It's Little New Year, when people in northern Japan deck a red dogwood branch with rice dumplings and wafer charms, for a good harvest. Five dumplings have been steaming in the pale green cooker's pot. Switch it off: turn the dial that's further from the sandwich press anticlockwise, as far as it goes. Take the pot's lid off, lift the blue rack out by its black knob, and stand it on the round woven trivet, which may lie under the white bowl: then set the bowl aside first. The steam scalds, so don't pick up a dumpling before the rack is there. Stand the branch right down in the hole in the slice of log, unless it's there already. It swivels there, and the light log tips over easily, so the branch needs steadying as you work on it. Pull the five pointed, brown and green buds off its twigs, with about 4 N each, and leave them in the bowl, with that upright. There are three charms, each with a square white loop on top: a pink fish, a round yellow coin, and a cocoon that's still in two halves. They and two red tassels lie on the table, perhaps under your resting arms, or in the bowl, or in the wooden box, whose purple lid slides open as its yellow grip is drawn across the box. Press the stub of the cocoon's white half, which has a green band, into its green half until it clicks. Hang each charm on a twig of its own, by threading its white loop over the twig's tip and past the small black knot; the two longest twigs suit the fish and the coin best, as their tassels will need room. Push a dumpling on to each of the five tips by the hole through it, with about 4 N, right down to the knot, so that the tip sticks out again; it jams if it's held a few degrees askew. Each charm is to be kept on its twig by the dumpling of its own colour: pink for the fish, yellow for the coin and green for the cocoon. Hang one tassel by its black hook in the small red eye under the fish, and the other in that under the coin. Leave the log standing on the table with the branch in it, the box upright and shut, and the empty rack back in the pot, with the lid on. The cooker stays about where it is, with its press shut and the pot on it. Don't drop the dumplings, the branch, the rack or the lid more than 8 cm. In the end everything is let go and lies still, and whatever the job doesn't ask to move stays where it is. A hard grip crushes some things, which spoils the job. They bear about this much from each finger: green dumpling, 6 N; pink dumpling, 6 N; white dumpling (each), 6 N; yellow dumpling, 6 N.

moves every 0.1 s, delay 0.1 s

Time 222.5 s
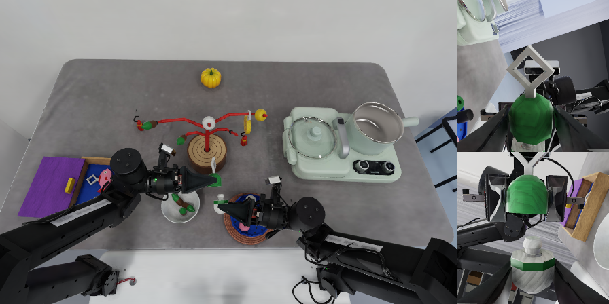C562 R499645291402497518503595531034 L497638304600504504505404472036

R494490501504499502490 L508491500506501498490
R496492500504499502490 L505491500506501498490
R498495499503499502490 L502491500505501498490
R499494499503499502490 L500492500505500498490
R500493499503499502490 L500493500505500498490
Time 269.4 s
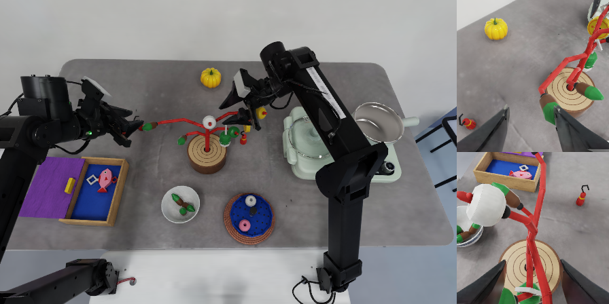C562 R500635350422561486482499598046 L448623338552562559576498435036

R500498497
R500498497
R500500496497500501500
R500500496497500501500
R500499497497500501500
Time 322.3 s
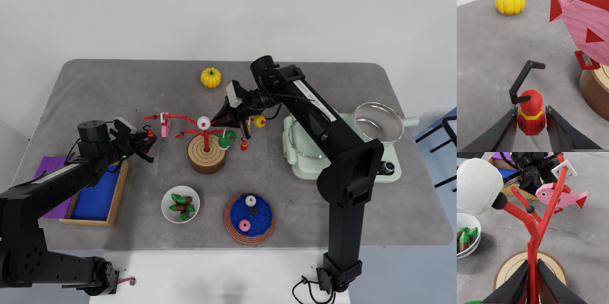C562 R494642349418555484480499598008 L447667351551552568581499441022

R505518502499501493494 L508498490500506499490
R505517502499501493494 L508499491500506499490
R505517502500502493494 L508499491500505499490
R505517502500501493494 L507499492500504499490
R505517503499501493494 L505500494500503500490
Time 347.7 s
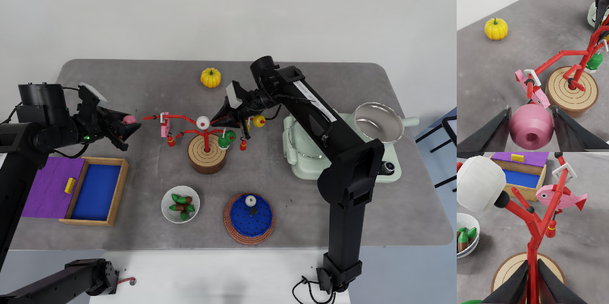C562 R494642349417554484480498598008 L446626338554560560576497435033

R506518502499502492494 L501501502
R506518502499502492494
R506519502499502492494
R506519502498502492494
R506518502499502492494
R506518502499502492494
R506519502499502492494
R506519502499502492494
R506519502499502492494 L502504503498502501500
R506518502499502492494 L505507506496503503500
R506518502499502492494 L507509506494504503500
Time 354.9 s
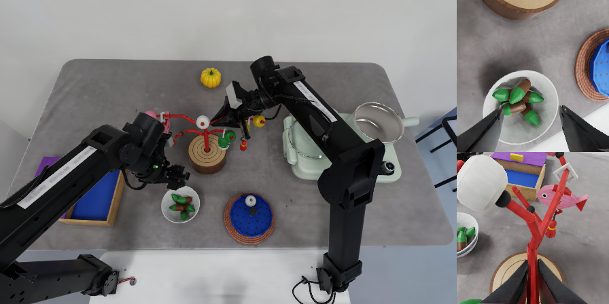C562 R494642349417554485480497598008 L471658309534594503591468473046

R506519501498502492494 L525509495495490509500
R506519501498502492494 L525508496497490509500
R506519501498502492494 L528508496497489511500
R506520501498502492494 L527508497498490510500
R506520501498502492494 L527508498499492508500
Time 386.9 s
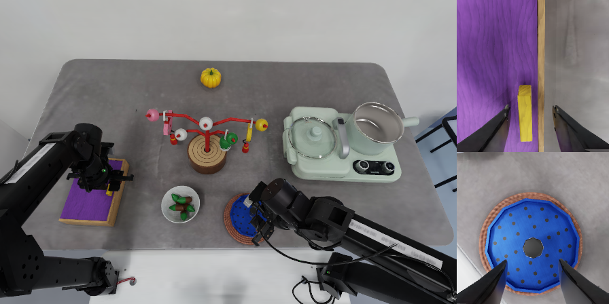C562 R527667293468591527564499577044 L419678313499600499600501496034

R495511505
R496509503
R496509502
R497509501
R497508501
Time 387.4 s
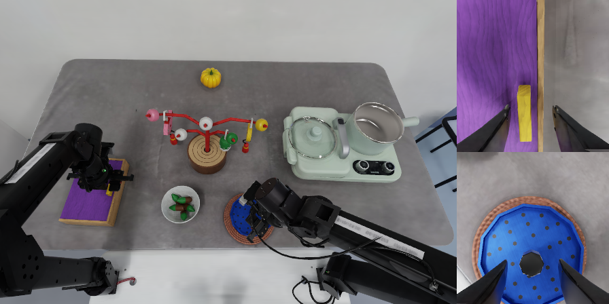C562 R525671295469591527564499577044 L420678313499600499600501496034

R497508502
R498508502
R499506500
R499503499
R500502499
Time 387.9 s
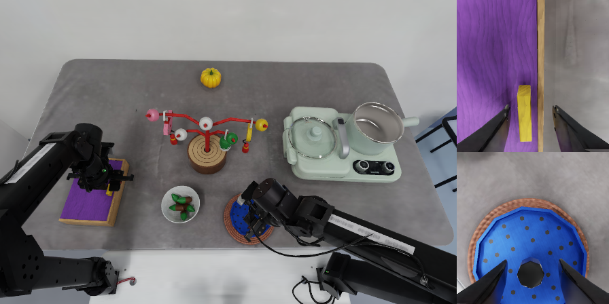C562 R524674296469591528564499577044 L420678313499600499600501496034

R500502498
R500502498
R500502498
R500502498
R500502498
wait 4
R500500500500500499460
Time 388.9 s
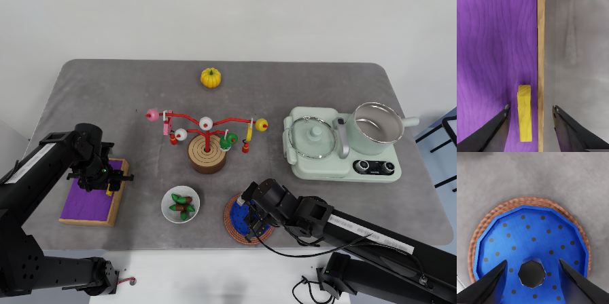C562 R524675296469591527564499577044 L420678313499600499600501496034

R500500500500500499460
R500499501500500500471
R500499501500500500480
R500499501501501500480
R500499501501501500480
hold
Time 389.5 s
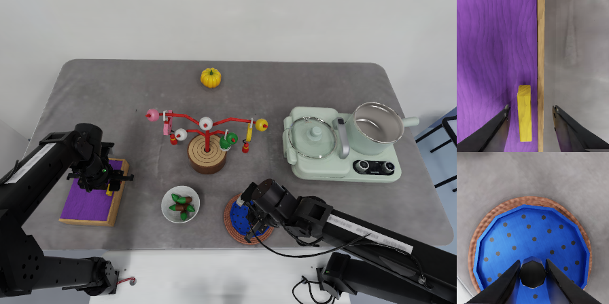C562 R524675296469591527563499577022 L420678313499600499600501496034

hold
hold
hold
R502484502 L501489500
R503469502 L501478500
R512461509500503500490 L503471499502500500500
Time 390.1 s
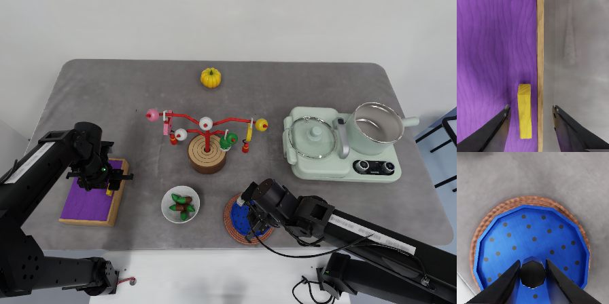C562 R524672296469591527564499577022 L420675313499600499600501496034

R523463515500506499490 L505470496502500500500
R530471516499507499490 L507475495505501500500
R529477515499507499490 L508480495507501500500
R528480515499506499490 L508483496508501500500
R517486510499503500490 L505491496505501500500
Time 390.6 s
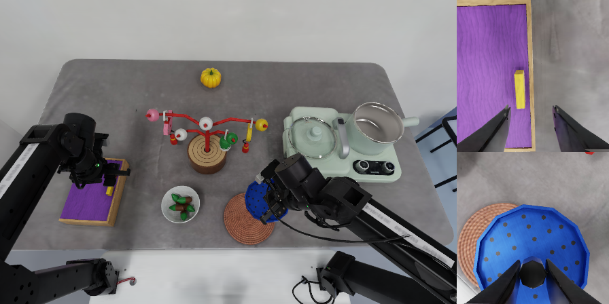C562 R535657303473591531573498568022 L422663313498600508600502495034

R517486510500504501490 L504492496505501500500
R521483513500506501490 L505490497507501500500
R527479518500509500490 L507486498509501500500
R517486512500505500490 L505492499506501500500
R517489510499505501490 L504493499506501500500
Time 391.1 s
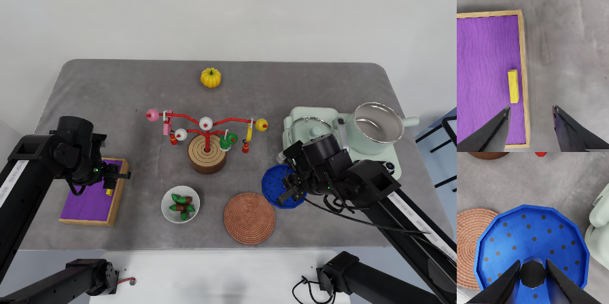C562 R546649310477591534581498559022 L425657311498598519600503493034

R523488514499507501490 L505491499508501499500
R529484519501509500490 L506487499510501499500
R518489512500504500490 L504492500507500499500
R518491512500505501490 L505492500507501499500
R523491516499509502490 L506489500509501499500
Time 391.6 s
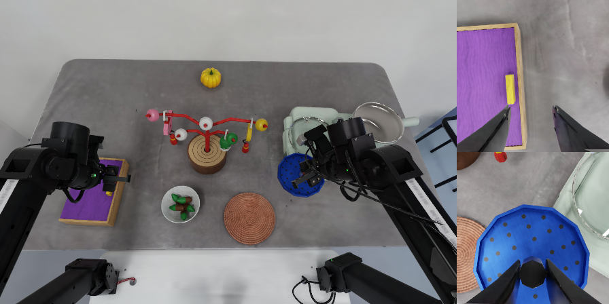C562 R556644317482591537588498548022 L427652310499595530600503492034

R526489518500511501490 L506486500510502498500
R526490518500512501490 L507485500511502498500
R528491519500513501490 L510483499512502497500
R523493516500511501490 L509485500510502497500
R523494516501512501490 L509483500509501497500
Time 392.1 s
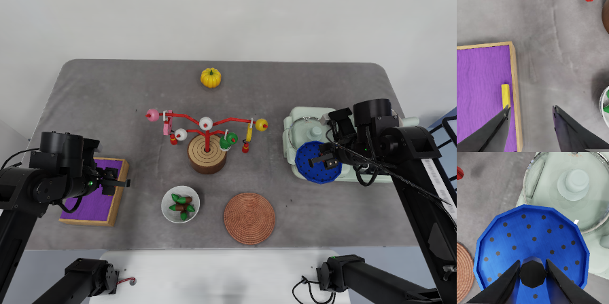C562 R569640325489591539595498530022 L430645309502589545599503490034

R527494518501514501490 L511479499510502497500
R528494519501513500490 L510477499511501497500
R529494521501513500490 L505486501507500498500
R530495522501513501490 L501494502503500499500
R533495522501514501490 L500498503
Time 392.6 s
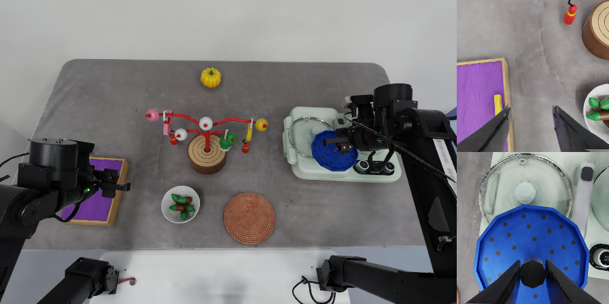C562 R582638333497591541600499509022 L434638307507583555599500487034

R533495522501513500490 L500497503
R533495523501513500490 L500497503
R533495523500513500490 L500497502
R522497515500509500490 L500497502
R522498513500508501490 L500497502
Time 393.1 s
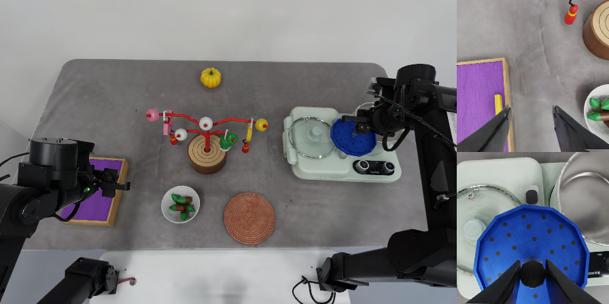C562 R596637343505591541600499490022 L434638308507583555599500488034

R526496517500509501490 L501497502
R533496522501512500490 L501498502
R521498513500508500490 L501498502
R522498512500507501490 L501498502
R527497517500508501490 L501498502
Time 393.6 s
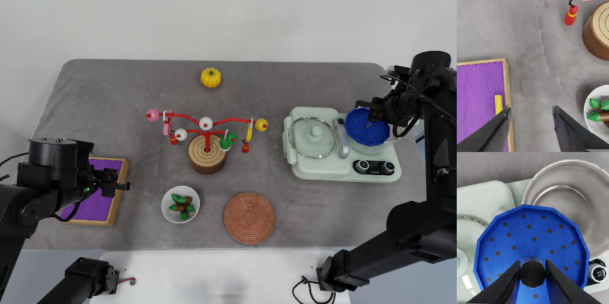C562 R608635351512591539597498475022 L434637308507583555599500488034

R534498521500510501490 L501498502
R522500513499507501490 L500498502
R522501512499506500490 L500498502
R527501516499506500490 L501498502
R532503519500507500490 L501498502
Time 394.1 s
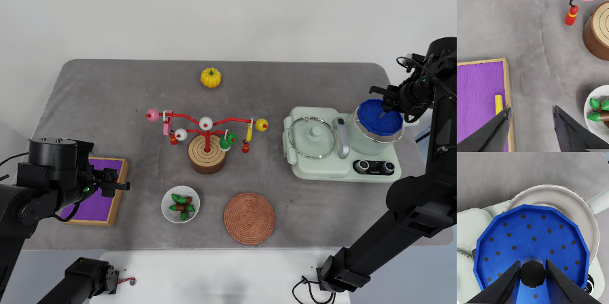C562 R620634359516591538593499465022 L434637308507583555599500488034

R521519510499505501490 L501498502
R509531503 L501498502
R503536502 L501498502
R503532504 L501498502
R504527505503500499490 L501499502
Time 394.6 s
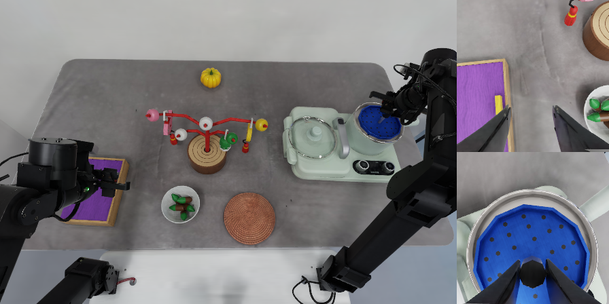C562 R626647362517593534592498460022 L434637308507583555599500488034

R504523505503500499490
R503518504
R503508504
R503506504
R502507503
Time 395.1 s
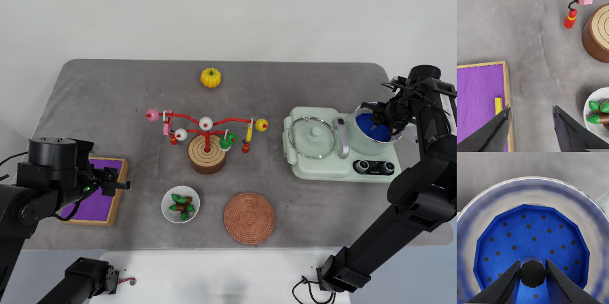C562 R627657362517592535592498460022 L434637308507582556599500488034

R502509502
R502507502
R502506502
R502506502
R502505502
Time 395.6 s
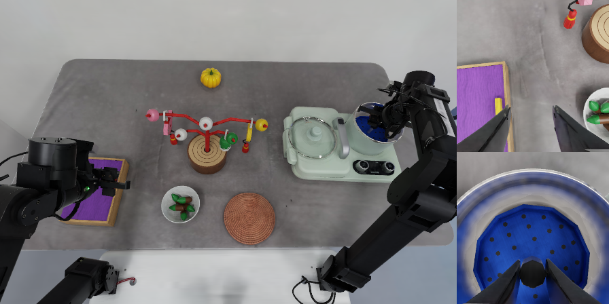C562 R627661362517592536592498460022 L434637308507582556599500488034

R502504502
R502502502
R501500502
hold
hold
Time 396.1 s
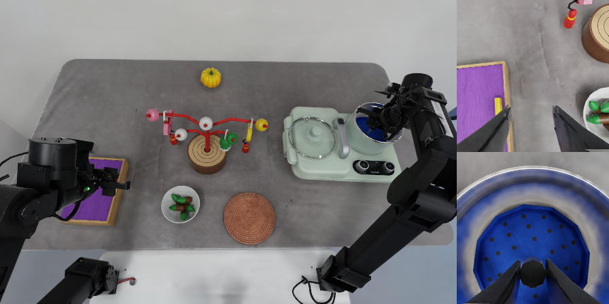C562 R627663363518592536592498460022 L434637308507582556599500488034

R501500501501500500536
R501500501501500500536
R501500500500500500528
R500502499499500501508
R500502498
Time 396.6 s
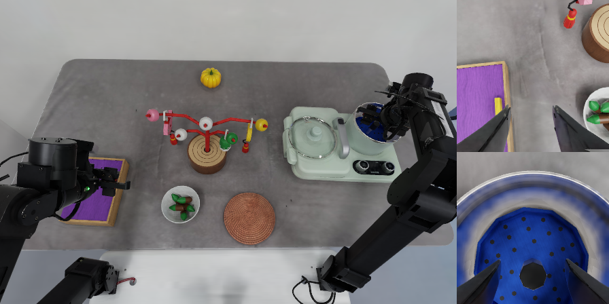C562 R627663363518591538592498460055 L434637308507582556599500488034

R500502498
R500502498
R500486497
R499470496
R491465493500499501500
R482468489499498501500
R470485488500495501500
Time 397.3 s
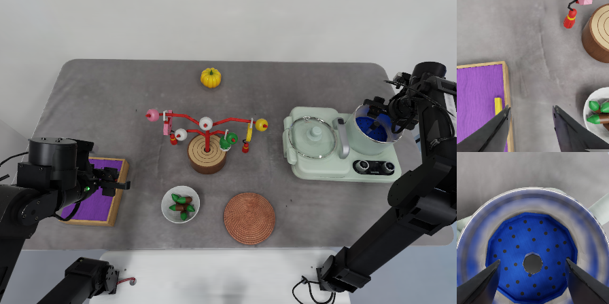C562 R627653363519590539592498460056 L434637308507582556599500488034

R464498488501492500500
R462505490501491499500
R474503495502494499500
R474502495503493499500
R470502493504491499500
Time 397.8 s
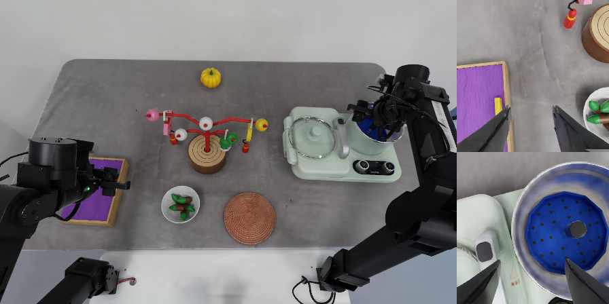C562 R610649358514589543595499470056 L434637308507582556599500488034

R463502492504488499500
R474501495503491499500
R473502495503491499500
R468503494504490499500
R464502493504489500500
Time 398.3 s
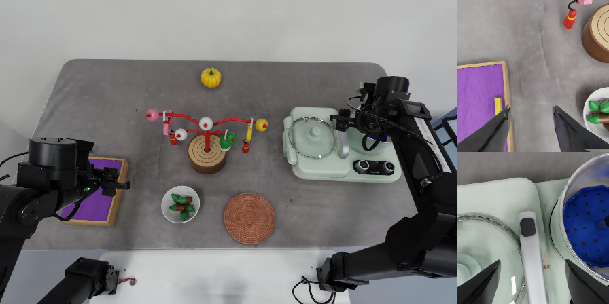C562 R596650354509586550599499484056 L434637308507582556599500488034

R474501495503491500500
R478502495502493500500
R479502495502495500500
R480501496502496500500
R485501497501497500500
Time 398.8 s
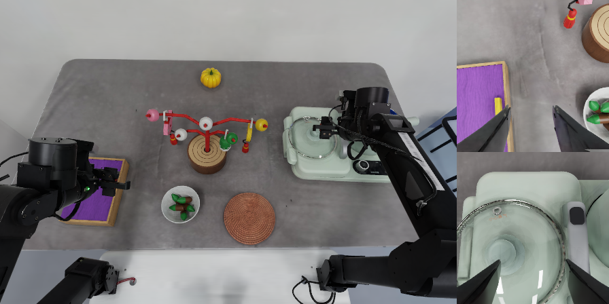C562 R583650351502584554600499497056 L434637308507582556599500488034

R489501498
R491502498500499500500
R492502497501499500500
R493501497501498500500
R493500498
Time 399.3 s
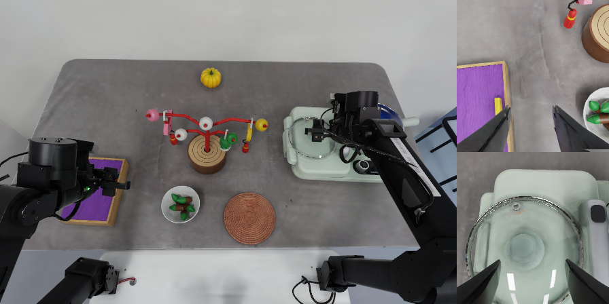C562 R578651350500583556600500500056 L434637308507582556599500488034

R493501499
R494502499
R498501499
hold
hold
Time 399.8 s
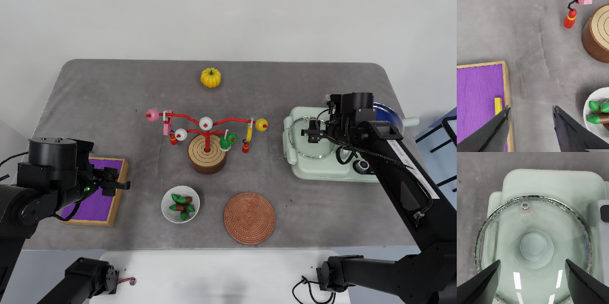C562 R575651349500583556600500501056 L434637308507582556599500488034

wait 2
R501509504
R501515508
R501517511
R501513509
R501510508
R501508507
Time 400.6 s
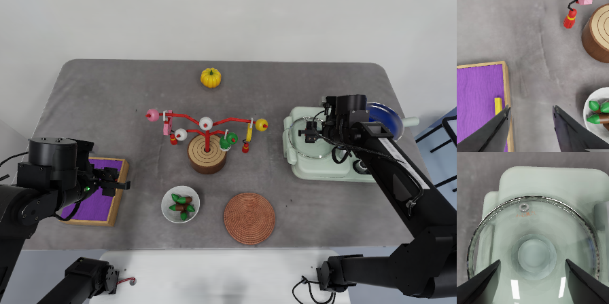C562 R575656352500583556600499501056 L434637308507582556599500488034

R501508506
R500508505
R500508505
R500508505
R500506504
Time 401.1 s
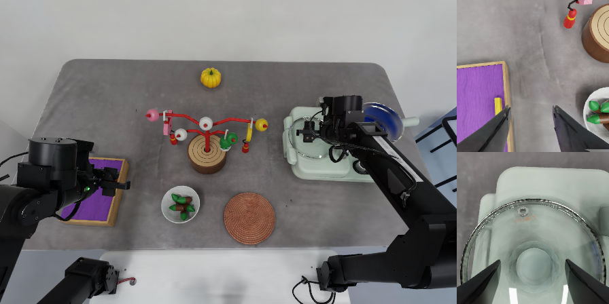C562 R575659355500583556600499501056 L434637308507582556599500488034

R501503502
R501502501
R501502501
R500502501
hold
R500502501
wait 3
R500501501500499500460
R500501500500499500460
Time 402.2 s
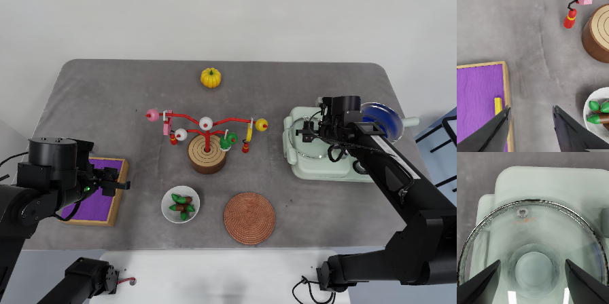C562 R575661355500583556600499501056 L434637308507582556599500488034

R501500500500499500460
R500500500500499500471
R500500500500499500471
R500501500500500500471
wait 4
R500485500
R500469500
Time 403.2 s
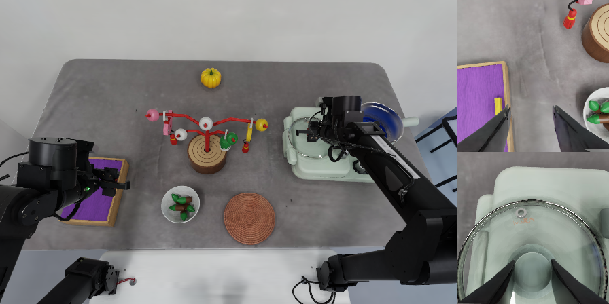C562 R576660355500583556600499501030 L434637308507582556599500488034

R502457501
R504453503
R519466503501503499490
R531478504501505499490
R534487504500506499490
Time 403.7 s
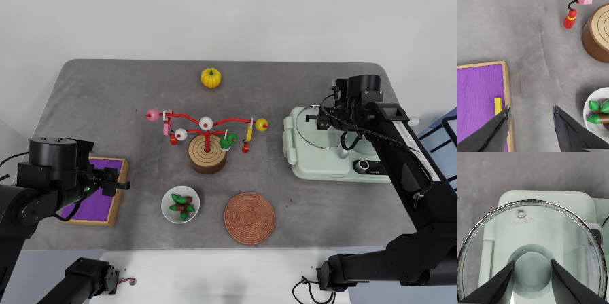C562 R580645356501583556600500498030 L434637308507582556599500488034

R534490506501507499490
R534491508501508500490
R538492508501509500490
R526492506502506500490
R525492506502507500490
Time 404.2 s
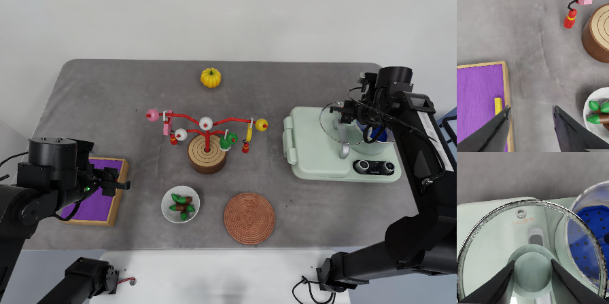C562 R596643358509584554599499485030 L434637308507582556599500488034

R530491508502508500490
R539491508502511499490
R528493505501508499490
R527493505501507500490
R531492506502508500490
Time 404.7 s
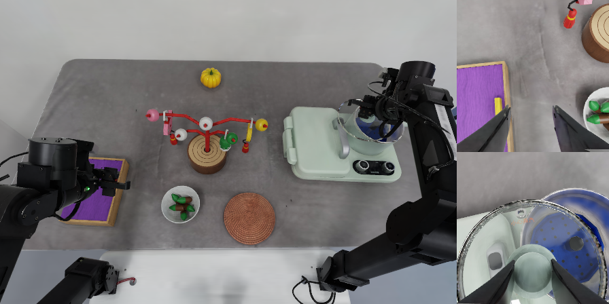C562 R610642360517584552596498472030 L434637308507582556599500488034

R538492507502510500490
R528493506501507499490
R523496505501505499490
R521497504501504500490
R517497504502503500490
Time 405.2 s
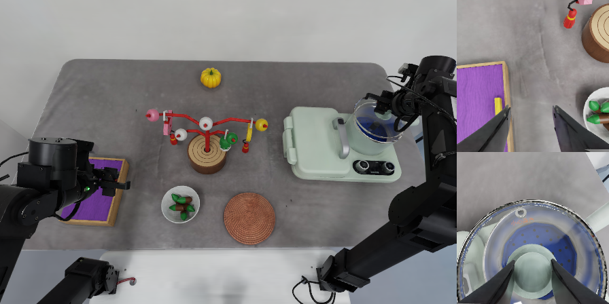C562 R623641362522584550592498462030 L434637308507582556599500488034

R509501503
R503504504
R502507504
R502505503
R502503504
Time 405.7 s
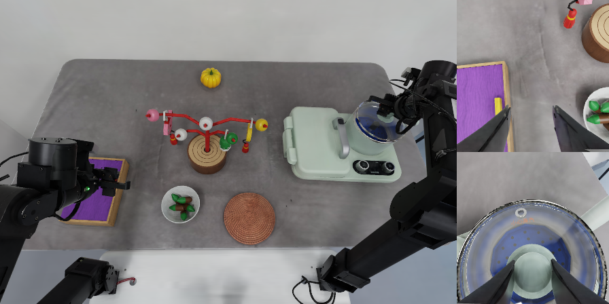C562 R627646362523584548591499459030 L434637308507582556599500488034

R502501504503500499490
R502500504503500499490
R502500503
R501501503
R502500503
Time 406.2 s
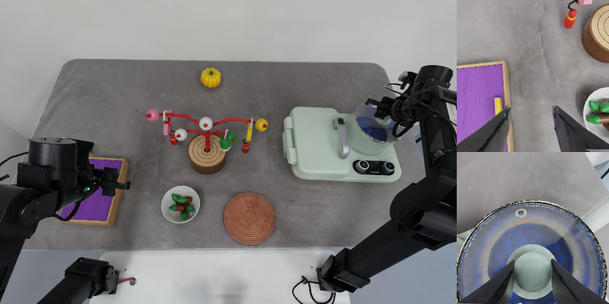C562 R627648363523584550591499459030 L434637308507582556599500488034

R501500503
R501500503
R501500503
R501500503
R501500503
R502500503
R501500503
R501500502
R501500502
R501500502
hold
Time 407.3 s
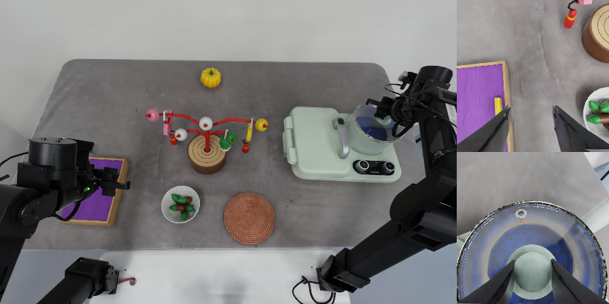C562 R627648363524583550591499459030 L434637308507582556599500488034

R501500502501500500522
R501500502501500500522
R501500501500500500518
R499502498
R499502497
R499501497
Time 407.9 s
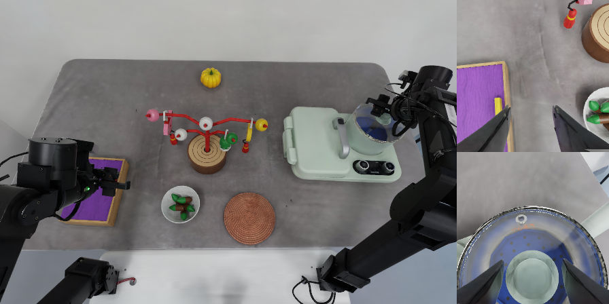C562 R628648364524582552591499459051 L434637308507582556599500488034

R499501497
R499501497
R499501497
R499501497
R499501498
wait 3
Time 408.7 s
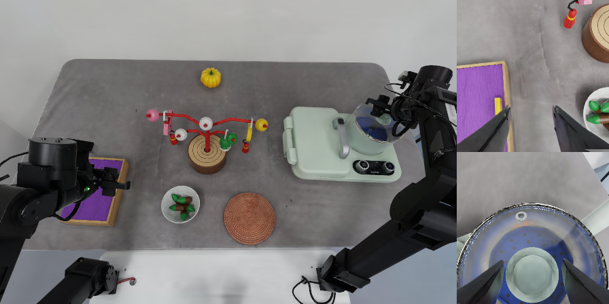C562 R628648364524583551591499459051 L434637308507582556599500488034

hold
R500503499
R499505499
R499504499
hold
R500498501
